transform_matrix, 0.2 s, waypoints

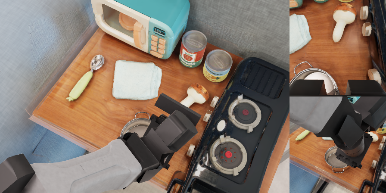R 242 -67 21, 57 6 -82, -3 -99 -10, 6. Camera 16 -157 844, 36 20 -91, 48 -88 0
matrix: 0.819 -0.035 0.572 0.242 -0.083 -0.995 0.059 -0.067 0.567 -0.096 -0.818 0.021; gripper: 0.006

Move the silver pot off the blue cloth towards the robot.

matrix: 0.824 -0.035 0.565 0.242 -0.081 -0.995 0.056 -0.068 0.560 -0.092 -0.823 0.021; gripper: 0.033
